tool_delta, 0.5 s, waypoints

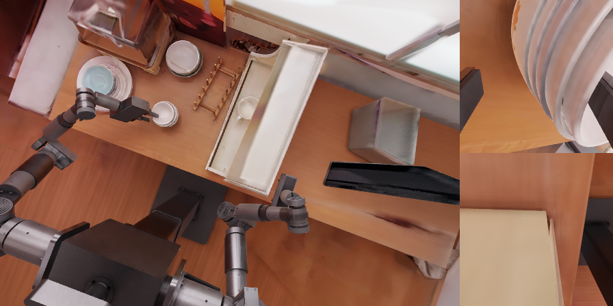R 196 1094 -128, -2 100 -1, -33 -1 -94, 80. L -360 1153 196, 54 83 -14, 83 -50 23, 52. Camera 1236, 0 100 3, 100 0 0

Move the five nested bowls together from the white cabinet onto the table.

R500501500500500500500 L510501425501501499499
